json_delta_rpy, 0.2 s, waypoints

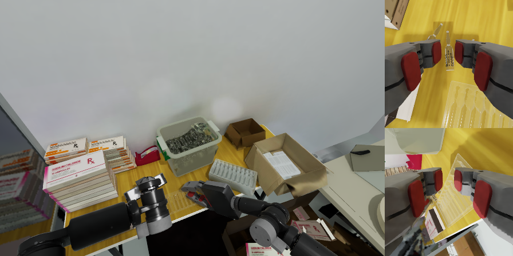R 517 20 39, 49 66 -57, -34 -46 -82, 29. L 525 224 25, 44 28 -85, 54 -84 0, 30. Base. Camera 79 -2 814, 75 0 -66, 1 -100 1

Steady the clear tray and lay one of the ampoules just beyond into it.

{"right": {"position": {"x": 0.0, "y": 0.1, "z": 0.4}, "rotation": {"roll": -0.4, "pitch": 0.4, "yaw": -0.4}, "grip": 0.29}, "left": {"position": {"x": -0.7, "y": -0.5, "z": -4.7}, "rotation": {"roll": 0.0, "pitch": -0.6, "yaw": 0.2}, "grip": 0.27}, "base": {"forward": -0.5, "left": 0.0, "turn_left": 0.0}}
